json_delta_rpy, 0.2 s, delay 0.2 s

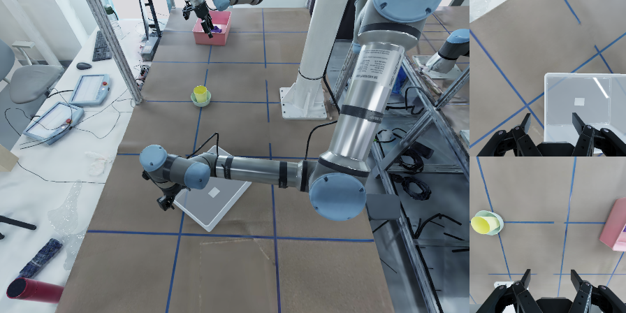R 539 -299 263, -34 0 -94, -1 -100 1, 87. L 591 700 153, -4 -5 -100, -58 -81 6, 88. Camera 350 1093 1018, 3 -57 -82, -100 -3 -2

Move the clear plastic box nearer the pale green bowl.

{"left": {"position": {"x": 0.2, "y": -0.4, "z": 0.1}, "rotation": {"roll": 0.0, "pitch": 0.1, "yaw": 0.0}}}
